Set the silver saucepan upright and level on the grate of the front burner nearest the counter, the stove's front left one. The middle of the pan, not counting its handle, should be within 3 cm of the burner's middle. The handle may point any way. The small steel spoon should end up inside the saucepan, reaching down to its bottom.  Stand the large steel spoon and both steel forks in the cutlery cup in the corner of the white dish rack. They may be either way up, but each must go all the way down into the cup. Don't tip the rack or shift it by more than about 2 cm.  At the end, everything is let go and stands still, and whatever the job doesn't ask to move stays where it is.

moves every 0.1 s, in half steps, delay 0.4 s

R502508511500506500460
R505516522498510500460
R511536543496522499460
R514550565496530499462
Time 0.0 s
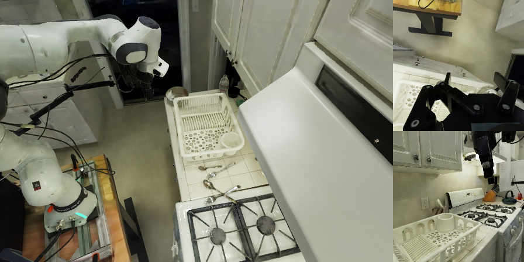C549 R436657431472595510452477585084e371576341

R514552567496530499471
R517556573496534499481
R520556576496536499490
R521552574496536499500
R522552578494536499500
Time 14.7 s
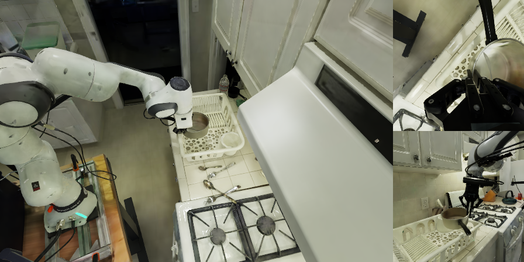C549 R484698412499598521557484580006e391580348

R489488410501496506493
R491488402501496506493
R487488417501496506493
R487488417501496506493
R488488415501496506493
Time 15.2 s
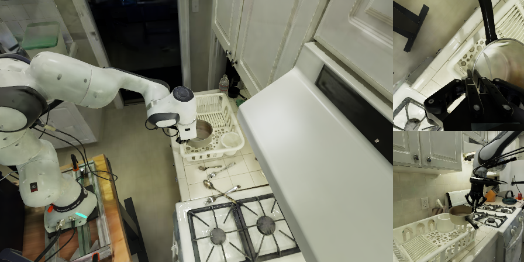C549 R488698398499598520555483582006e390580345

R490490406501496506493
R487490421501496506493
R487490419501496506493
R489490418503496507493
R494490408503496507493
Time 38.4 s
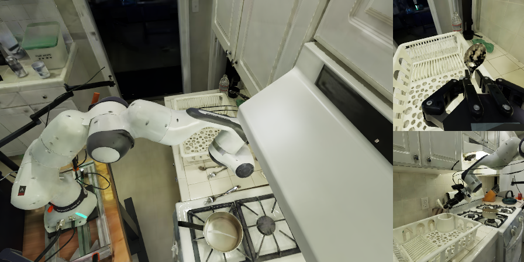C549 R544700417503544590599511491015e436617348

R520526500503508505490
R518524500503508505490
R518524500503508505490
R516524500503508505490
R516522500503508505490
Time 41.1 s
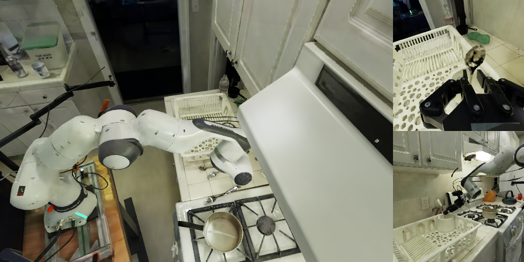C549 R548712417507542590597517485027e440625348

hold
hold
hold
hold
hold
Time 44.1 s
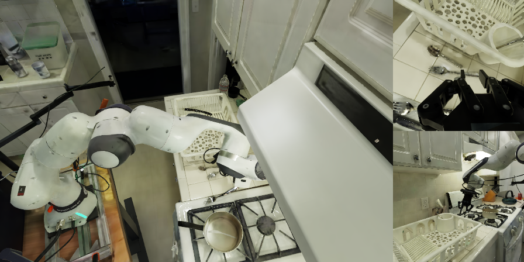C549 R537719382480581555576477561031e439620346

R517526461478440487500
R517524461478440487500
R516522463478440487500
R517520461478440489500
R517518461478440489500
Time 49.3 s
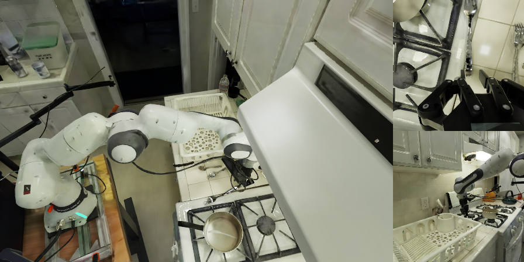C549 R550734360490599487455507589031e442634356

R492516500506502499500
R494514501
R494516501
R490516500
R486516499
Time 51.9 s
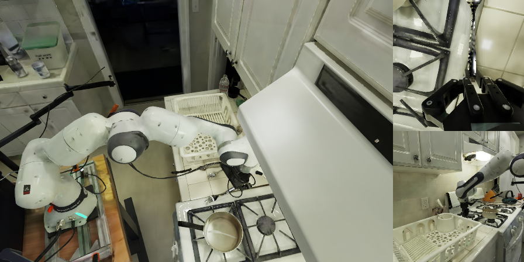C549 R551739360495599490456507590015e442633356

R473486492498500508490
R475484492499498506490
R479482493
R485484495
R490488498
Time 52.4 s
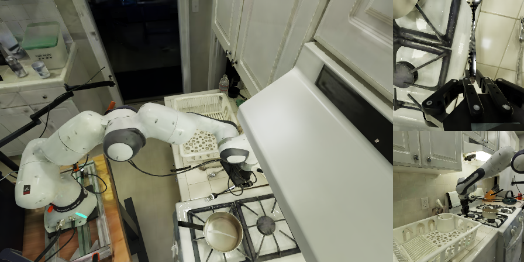C549 R550734360495599491457506590015e440629356

R494496499
hold
R502506498
R504506499
R506504499
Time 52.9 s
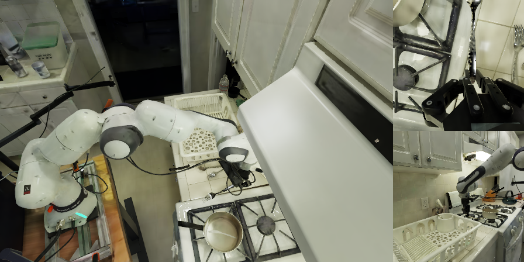C549 R548732359493599491457505590015e439626356

R508502500
R508502500
R508502500
R508502500
R508502500
R508502500
R508502500
R508502502
R508504502
R506504499
R504506499
R504504499
hold
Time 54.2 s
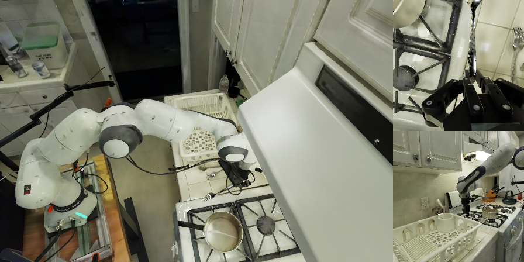C549 R547732359493599490456506590015e439626356

hold
hold
hold
hold
hold
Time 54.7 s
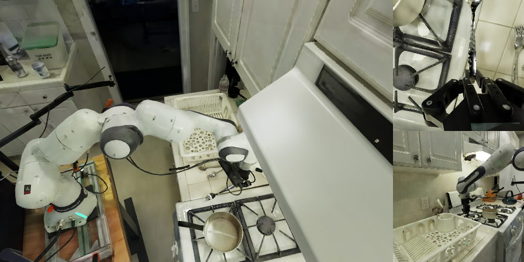C549 R548732359493599490456506590015e439626356

hold
R495490505503500497490
R494480511504498493490
R485450521511494480490
R471424530517490471490
R459394546522490464490
R444376557527492463490
R445364572531500464490
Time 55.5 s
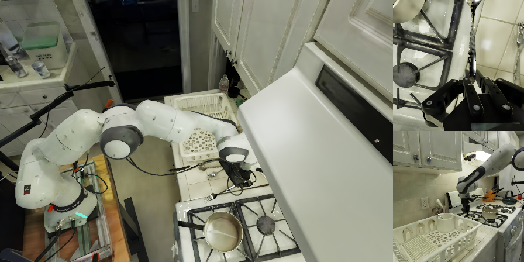C549 R550732359497599490456507589015e438625356

R450362579530506466490
R459362585532512466490
R468364587532516466490
R475368587532520466490
R481370586532522466490
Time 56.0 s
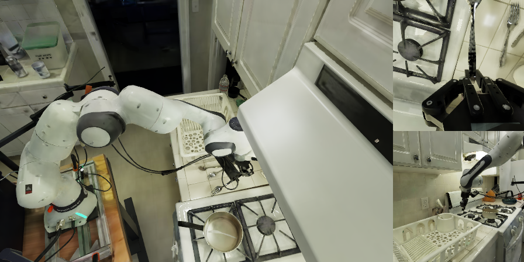C549 R554714367523597501455509589015e429609355

R485374585532522466490
R489380586532522466490
R492404584532518468490
R494428583529516470490
R495454569524512473490
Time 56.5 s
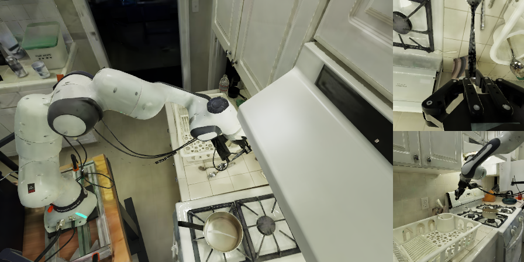C549 R556688383548587514464504593015e417596355

R499468569522512474490
R506474573523510472490
R511482570520510474490
R514498569520510476490
R516512565517510477490
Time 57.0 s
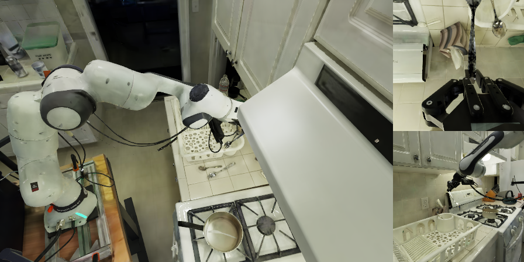C549 R559670400567570523472496596015e412593357

R512538546514508483490
R508562528510506490490
R504582509507504495490
R503590497504504499490
R500592492
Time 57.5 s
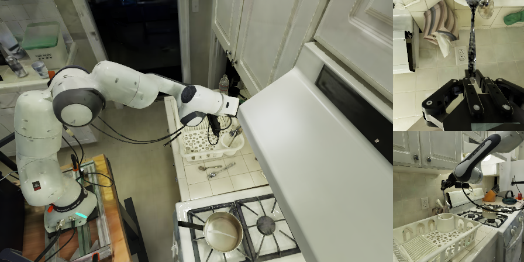C549 R561667412579555526474491596015e414597363

R497588493
R496572499
R494560499
R496548501
R496540501
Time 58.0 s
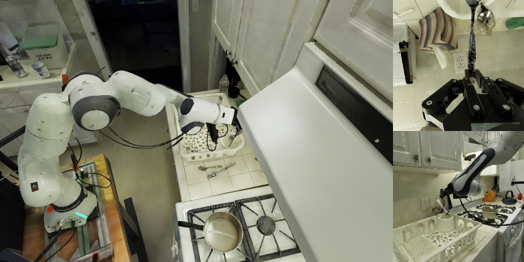C549 R561683414581553526476489596015e421604365

R496532501
R498528502
R498524502
R498522502
R498520502
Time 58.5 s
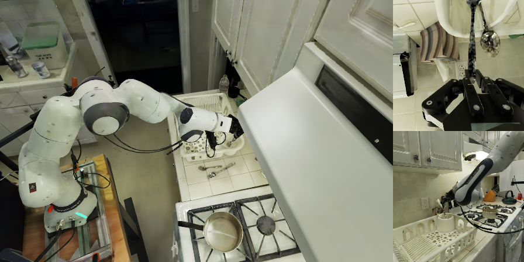C549 R560694414581553526476490596015e425610366

R500520502
R500518500
R500512500
R500506500
hold
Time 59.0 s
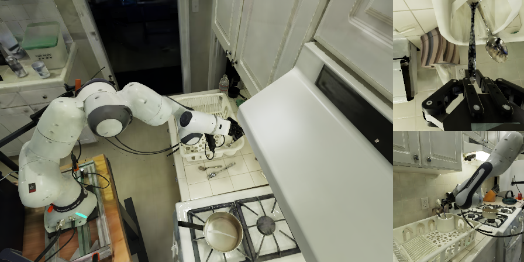C549 R559698414581553526476490596015e427612366

hold
hold
hold
hold
hold
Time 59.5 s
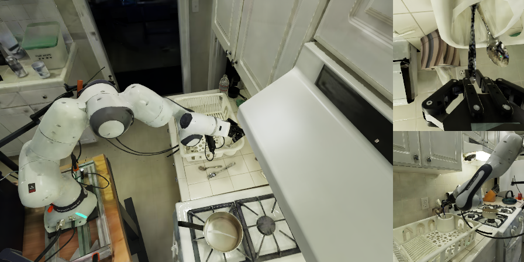C549 R559700414581552526476489596015e428613366

hold
hold
R498500500500500500515
R498500500500500500515
R498500500500500500515
R498502500500500500508
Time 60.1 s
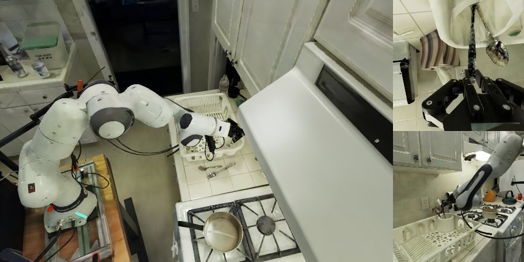C549 R559700414581552526476488596015e428613366

hold
hold
hold
hold
hold
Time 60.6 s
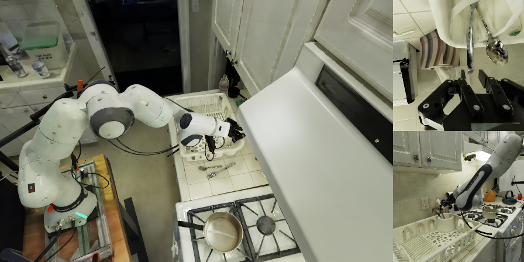C549 R559700414581552527476488596030e428613366

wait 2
R491490496500500502500
R481482494499500504500
R459462483497500512500
R439442470496500520500
R434444448493500533470
R432456430490500545470
R438474409490502555473
R442488399489502561482
R447502398493500562491
R450508403494498562500
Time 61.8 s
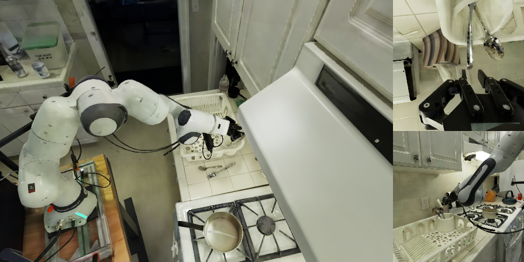C549 R556695411578557526477488596022e424606363

R447530425504492558500
R448546450513488554500
R447564480523484546500
R449574499530482541500
R463562510526484532500
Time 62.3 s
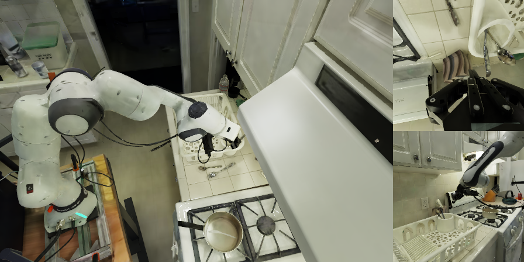C549 R549695393554582521483486598000e416595354

R466566513528484531500
R467570517532484532500
R473558519529484527500
R474562515530484529500
R474560515532484530500
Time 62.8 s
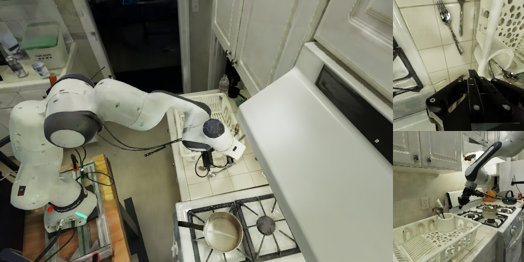C549 R539708385529590533483471594000e419596346

R478552518531486525500
R482548517530486523500
R485540519526488520500
R489530522525490518500
R493522523523490515500
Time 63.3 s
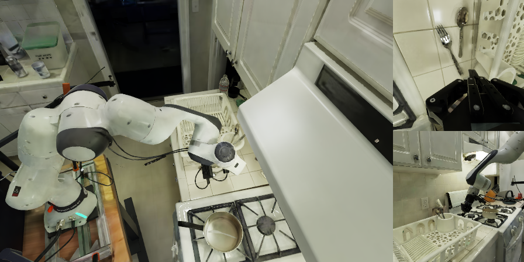C549 R532721384509588547484455588000e426602341

R495514521520492511500
R496508520518492510500
R496504520517494508500
R496502520517494508500
R496502520517494508500
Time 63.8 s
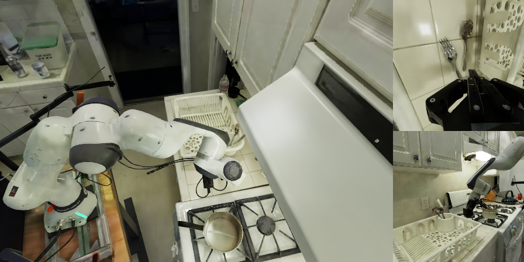C549 R528731384497583555486445582000e433609337

R496504520517494508500
R498500518515494505500
R500494518514496503500
R502488519512496503500
R502484519512496503500
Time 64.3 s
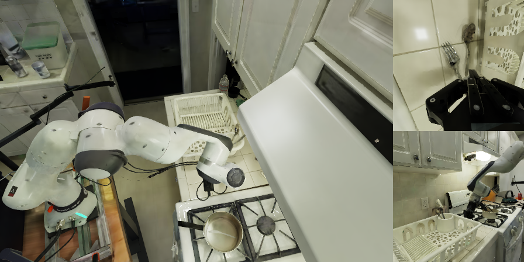C549 R527734384492580559488441579000e435613335

R502484519512496503500
R500486518510496502500
R501490513508498500500
R500496508
hold
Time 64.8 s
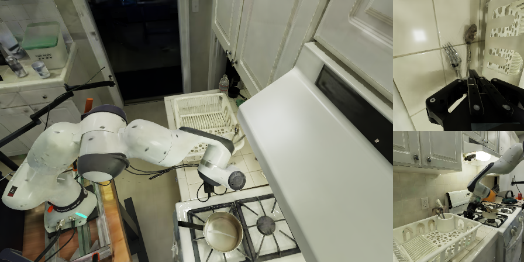C549 R527735384490579561488439578000e436614335

hold
hold
hold
hold
hold
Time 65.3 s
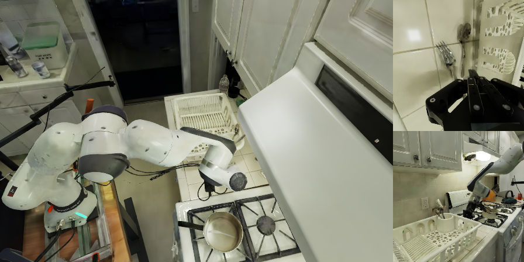C549 R527734386489576564487435575000e437615335

R499516512
R500532527
R500542535
R503548542
R506544536
R510536529
R512526521
R513520517
R512518513
